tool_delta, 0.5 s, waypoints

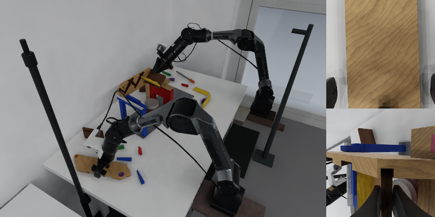R -33 544 949, -68 60 -42, 39 78 49, 10. L -237 752 569, -37 93 7, 23 1 97, 88. Camera 775, 0 63 78, 100 0 0

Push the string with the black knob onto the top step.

R500500500500500500490 L501500506500501500501
